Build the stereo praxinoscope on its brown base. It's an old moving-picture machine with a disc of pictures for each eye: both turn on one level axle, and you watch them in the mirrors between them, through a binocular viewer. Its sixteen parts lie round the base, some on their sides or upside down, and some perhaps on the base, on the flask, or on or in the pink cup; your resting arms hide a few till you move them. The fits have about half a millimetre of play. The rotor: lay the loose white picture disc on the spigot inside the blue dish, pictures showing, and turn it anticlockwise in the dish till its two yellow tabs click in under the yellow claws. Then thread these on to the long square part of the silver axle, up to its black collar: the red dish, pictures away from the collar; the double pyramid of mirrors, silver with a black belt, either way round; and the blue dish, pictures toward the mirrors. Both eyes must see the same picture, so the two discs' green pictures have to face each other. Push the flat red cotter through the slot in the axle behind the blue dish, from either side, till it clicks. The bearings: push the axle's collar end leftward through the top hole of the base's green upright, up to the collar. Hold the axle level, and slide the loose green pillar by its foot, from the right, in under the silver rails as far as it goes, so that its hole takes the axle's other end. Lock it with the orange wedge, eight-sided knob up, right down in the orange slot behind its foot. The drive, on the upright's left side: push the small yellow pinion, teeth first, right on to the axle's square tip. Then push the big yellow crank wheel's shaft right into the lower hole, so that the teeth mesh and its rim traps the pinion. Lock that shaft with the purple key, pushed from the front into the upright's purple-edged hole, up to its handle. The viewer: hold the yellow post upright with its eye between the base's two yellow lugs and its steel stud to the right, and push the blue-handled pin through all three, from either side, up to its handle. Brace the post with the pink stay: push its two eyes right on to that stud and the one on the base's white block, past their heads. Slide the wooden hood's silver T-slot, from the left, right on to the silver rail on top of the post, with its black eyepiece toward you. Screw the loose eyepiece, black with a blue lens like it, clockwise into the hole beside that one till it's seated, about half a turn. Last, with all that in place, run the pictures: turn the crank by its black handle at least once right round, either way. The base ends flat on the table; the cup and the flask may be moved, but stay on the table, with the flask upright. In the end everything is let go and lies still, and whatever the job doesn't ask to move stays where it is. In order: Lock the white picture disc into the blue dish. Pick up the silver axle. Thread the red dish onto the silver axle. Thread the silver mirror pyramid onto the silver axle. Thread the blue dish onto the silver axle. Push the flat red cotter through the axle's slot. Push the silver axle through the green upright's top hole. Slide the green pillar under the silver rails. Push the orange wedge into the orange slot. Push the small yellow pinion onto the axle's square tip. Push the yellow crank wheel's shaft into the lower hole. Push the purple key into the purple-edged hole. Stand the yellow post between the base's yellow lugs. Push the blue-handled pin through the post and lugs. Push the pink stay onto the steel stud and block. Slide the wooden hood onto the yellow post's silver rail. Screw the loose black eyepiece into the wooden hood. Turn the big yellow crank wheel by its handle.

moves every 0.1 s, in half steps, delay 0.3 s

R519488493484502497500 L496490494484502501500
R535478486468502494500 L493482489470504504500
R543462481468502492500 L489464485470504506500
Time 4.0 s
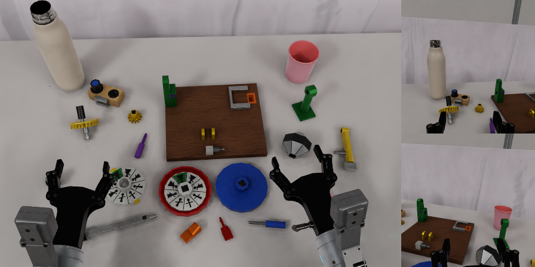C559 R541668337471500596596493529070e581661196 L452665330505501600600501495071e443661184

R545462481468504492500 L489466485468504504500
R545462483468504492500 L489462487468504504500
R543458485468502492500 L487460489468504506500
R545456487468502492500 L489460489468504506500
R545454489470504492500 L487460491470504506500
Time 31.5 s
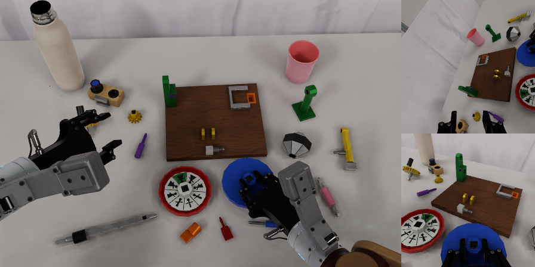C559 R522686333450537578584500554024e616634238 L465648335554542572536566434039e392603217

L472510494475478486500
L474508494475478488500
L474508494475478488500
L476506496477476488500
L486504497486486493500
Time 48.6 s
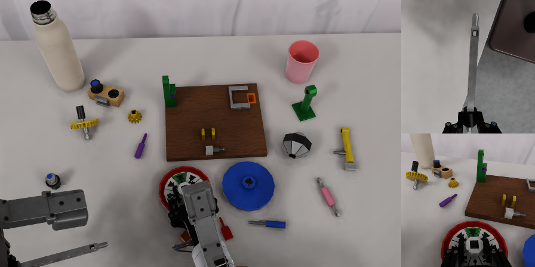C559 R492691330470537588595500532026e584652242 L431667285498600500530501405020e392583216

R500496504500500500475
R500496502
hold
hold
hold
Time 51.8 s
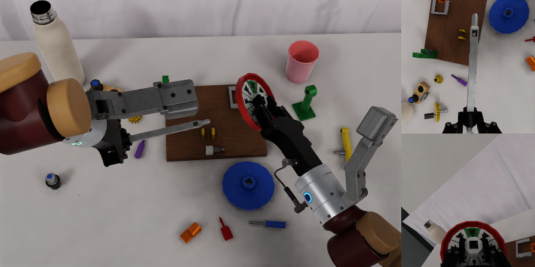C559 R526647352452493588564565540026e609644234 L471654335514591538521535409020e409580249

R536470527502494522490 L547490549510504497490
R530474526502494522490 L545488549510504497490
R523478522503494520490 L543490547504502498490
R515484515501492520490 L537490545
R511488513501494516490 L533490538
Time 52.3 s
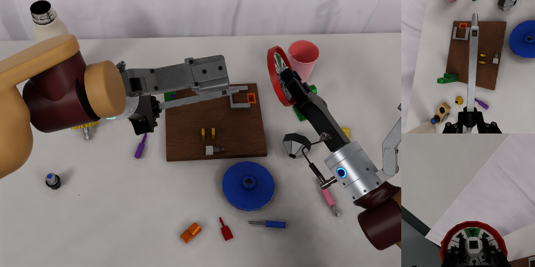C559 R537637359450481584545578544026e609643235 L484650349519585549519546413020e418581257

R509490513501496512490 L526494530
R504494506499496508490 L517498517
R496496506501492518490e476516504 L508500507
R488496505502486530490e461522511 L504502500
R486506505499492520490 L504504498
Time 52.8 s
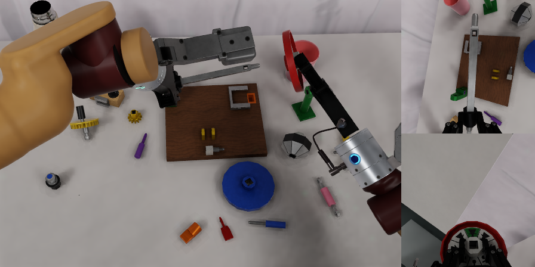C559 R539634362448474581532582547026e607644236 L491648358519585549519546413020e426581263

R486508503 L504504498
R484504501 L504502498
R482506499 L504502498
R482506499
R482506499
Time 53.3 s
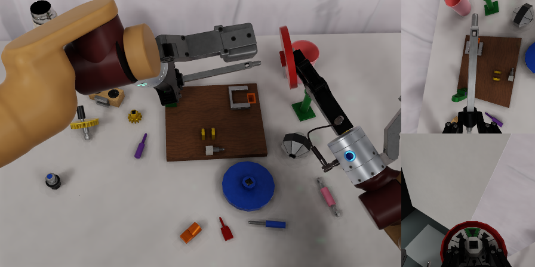C559 R536634363447466578518585549026e602647238 L491648359519585549519546413020e427581264

R486506497
R492506499
R496504500
R496504500
R496502498
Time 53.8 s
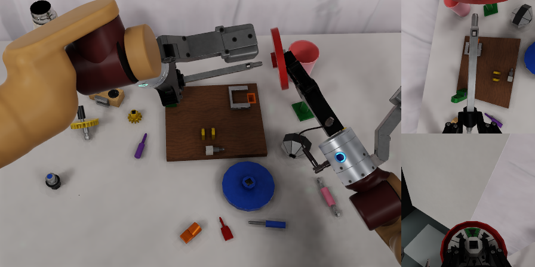C559 R533634362447466578518585549026e600647238 L491648358519585549519546413020e427581264

R496502498
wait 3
R500506502
R500508506498498502490
R492506503
R486502501
R484502499
R488502499
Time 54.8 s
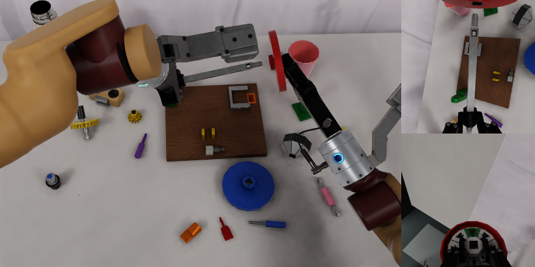C559 R532636363447467578517586548026e600648239 L491648358519585549519546413020e427581264

R488500501
R488500501
R490500499
R490502499
R488502501
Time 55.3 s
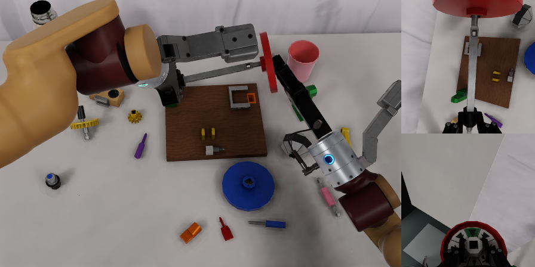C559 R529637363447467578517586548026e598648239 L491648358519585549519546413020e427581264

R488502501
R490502499
R490502499
R492502499
R496500500
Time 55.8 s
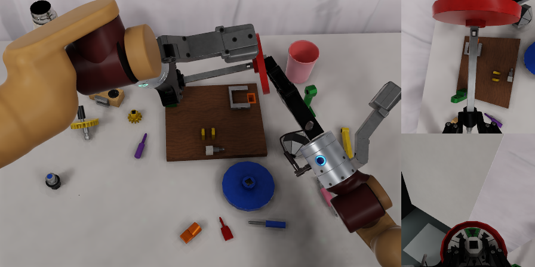C559 R526637362447466578517586548026e596649240 L491648358519585549519546413020e427581264

hold
hold
R496502500500500500508
R492502499
R478506499
R468508498
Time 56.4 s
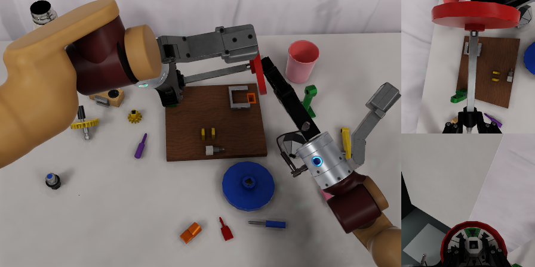C559 R525638362447466578517586548026e595649240 L491648358519585549519546413020e427581264

R462510497
R464510498
R464508498
R464508498
R464508498
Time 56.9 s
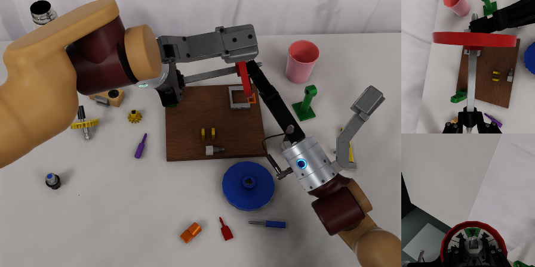C559 R519639362447466578517586548026e592650241 L491648358519585549519546413020e427581264

R464508498
R464508498
R464510498
R464508498
R468508498
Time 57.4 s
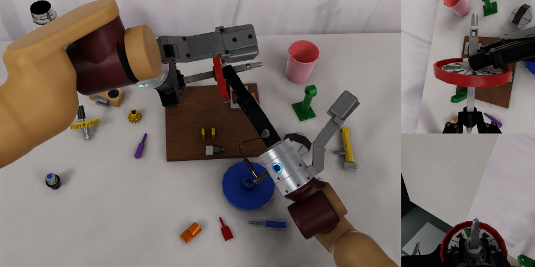C559 R510641361447466578517586548026e586652242 L491648358519585549519546413020e427581264

R478506499
R482504499
R484504499
R484504499
R486504499
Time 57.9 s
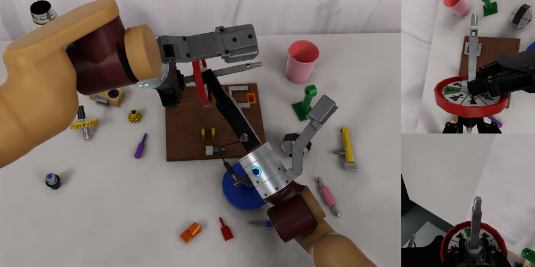C559 R502643360447466578517586548026e581653244 L491648358519585549519546413020e427581264

R488504499
R490502499
R492502499
R494502500
R494502500
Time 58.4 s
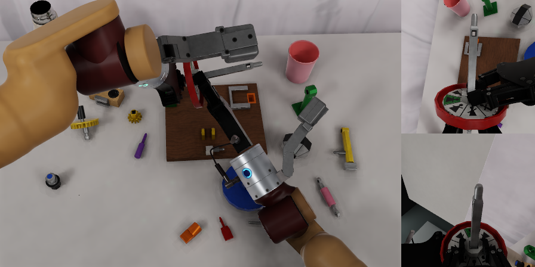C559 R499644360447466578517586548026e579653244 L491648358519585549519546413020e427581264

R494502500
R496502498
R496502498
R496502498
R496502498
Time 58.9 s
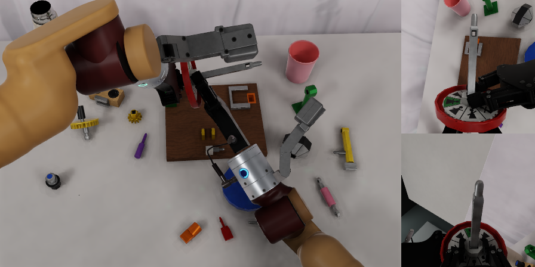C559 R498644360447466578517586548026e578653244 L491648358519585549519546413020e427581264

R496502498
R496502498
hold
R498502500500498500514
R498502500500498500514
R500498500500500500510
R500496500
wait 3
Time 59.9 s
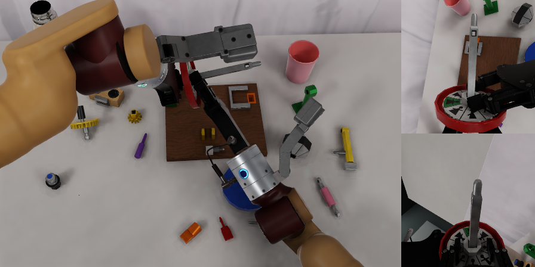C559 R498644360447467578517586548039e579653244 L491648359519585549519546413020e427581264

R512498495
R525498492
R535502492
R540504497 L494502500
R555496486490508493531 L494502502
R568488475481514487531 L494502502
R558482474485512489519 L494502502
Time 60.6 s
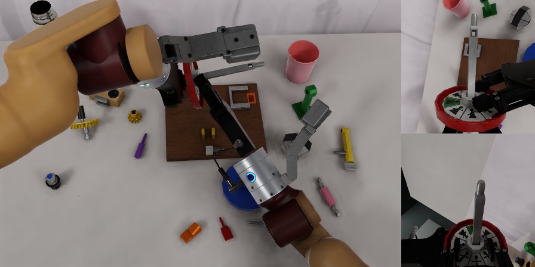C559 R501644358446466577516586549040e584653241 L492648358520585549518546413020e427581264

R558492476485510489500 L496502502
R570506475479514487500 L496502502
R563506480483512489500e545492463
R559510482485510489500
R571522483481514487500
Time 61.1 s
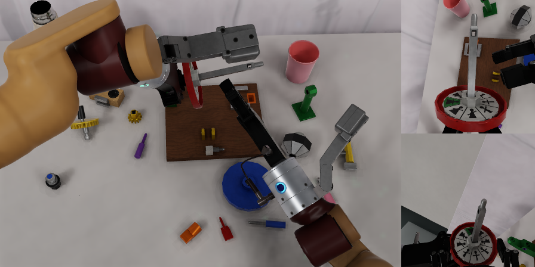C559 R515643351451487586531590531070e598651233 L492648358519585549519546413020e427581264

R567522487483512487500
R563526488483510487500
R567536491481512487500
R563534492483512487500
R561538494481512487500
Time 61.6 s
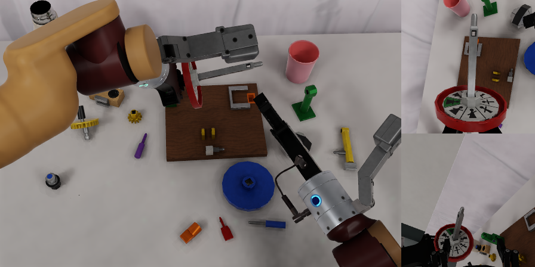C559 R528648346457506590543589514070e608647226 L492648358519585549519546413020e427581264

R564544496479512487500
R558540498483510487500
R556542502481510487500
R556550504477512484500e504496498
R550538507483512487500e500500500
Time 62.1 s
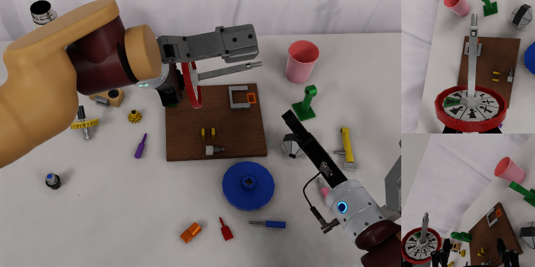C559 R542658344466527590555584496070e615643224 L492648358519585549519546413020e427581264

R543542511483512489500
R541550515481510487500
R531538514485508489500
R519530517492506495500
R509528521
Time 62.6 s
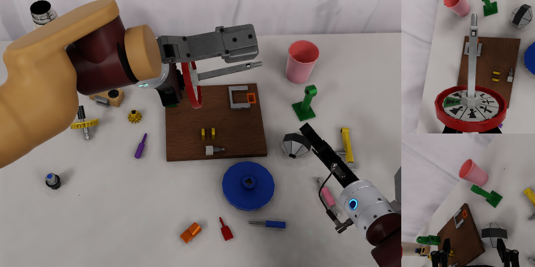C559 R551670344477545586563574478070e615642224 L492648358519585549519546413020e427581264

R507528519
R509522515
R509518513
R509514513
R507512511
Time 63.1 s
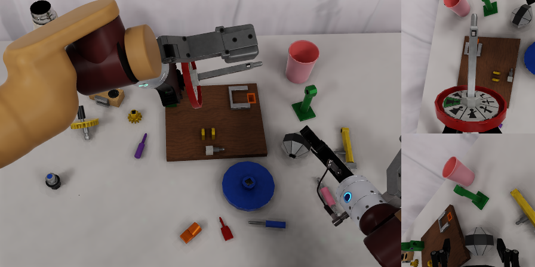C559 R553678348480550584565571473070e613643228 L492648358519585549519546413020e427581264

R507512511
R507512511
R509510511
R510504507
R508500505
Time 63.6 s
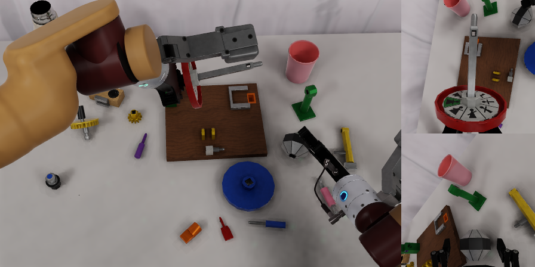C559 R554682350480550584565571473070e611644228 L492648358519585549519546413020e427581264

R508498503
R508498503
R508500503
R508500503
R508500503
R506500502
R504500502
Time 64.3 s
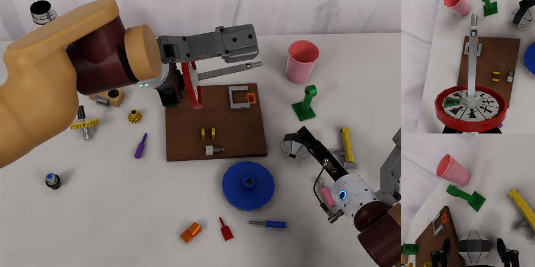C559 R554683350481550584565571473070e611645229 L492648358519585549519546413020e427581264

hold
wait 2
R494508504
R485516507
R480518505
R486510503
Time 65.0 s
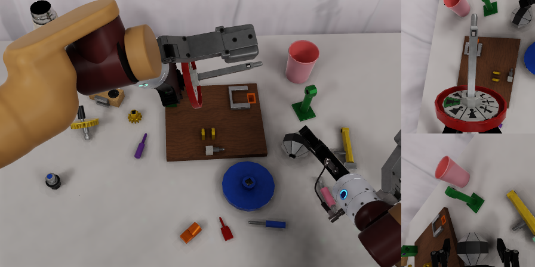C559 R555683351482550584565571472070e610645229 L492648358519585549519546413020e427581264

R490508503
R488508503
R486510501
R488510501
R488510503502498500491
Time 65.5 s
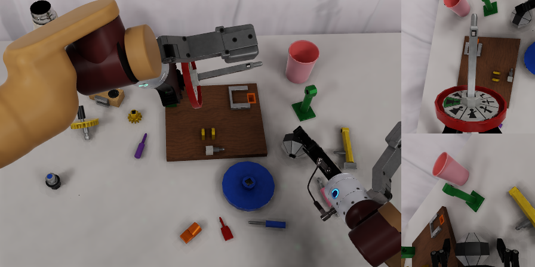C559 R552687352482550584565571472070e608646231 L492648358519585549519546413020e427581264

R488508503502498500491
R492506499500500500460
R494504500500500500460
R496504498498498500460
R496504498500498500460
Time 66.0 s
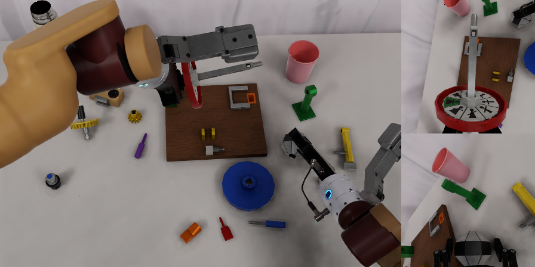C559 R550688353481549585564571473054e606647231 L492648358519585549519546413020e427581264

R498504498500500500460
R498504498
R496504498
R496504498
R498504498
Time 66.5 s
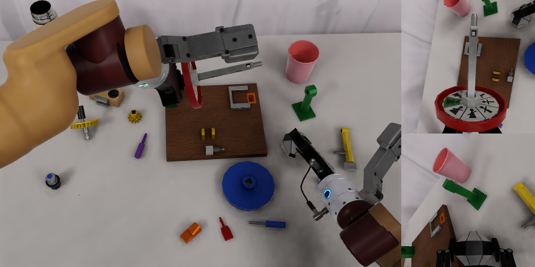C559 R550688353481549585564571473054e606647231 L492648358519585549519546413020e427582264

R498504498
R498504498
R500502498
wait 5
L502500496497496484490
L506502494496494470490
L511506491492492465490
L517510483490492463490
R500492500 L521512479490492465490
R500480500 L522516475490494465490
